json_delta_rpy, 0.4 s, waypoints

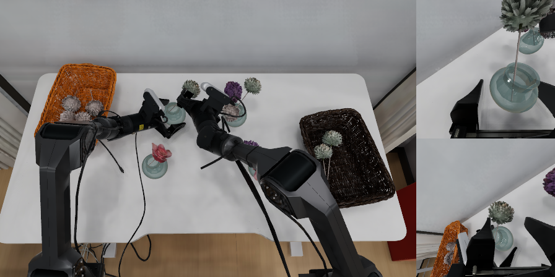R 505 49 134, 86 26 -45, -11 -76 -64, 69. L 506 121 33, 51 -72 -46, -82 -58 0, 99. Camera 3 5 907, 43 0 -90, 2 -100 1

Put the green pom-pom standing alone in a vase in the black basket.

{"right": {"position": {"x": 34.4, "y": 13.4, "z": -5.3}, "rotation": {"roll": 0.7, "pitch": -1.8, "yaw": -0.3}, "grip": 0.71}, "left": {"position": {"x": 0.1, "y": 0.1, "z": 0.2}, "rotation": {"roll": 0.0, "pitch": 0.1, "yaw": 0.0}, "grip": 1.00}}
